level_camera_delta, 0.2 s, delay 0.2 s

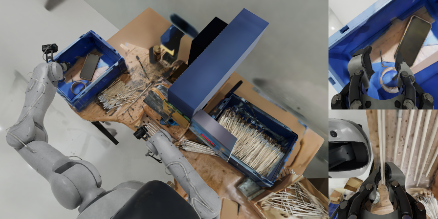R -48 1194 220, -11 99 11, 70 0 71, 7. L -547 1062 643, -14 76 63, 98 0 21, 41. Camera 1205, 0 94 34, 100 0 0

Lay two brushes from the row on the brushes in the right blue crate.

R501467499520500521493 L505466494500500500501
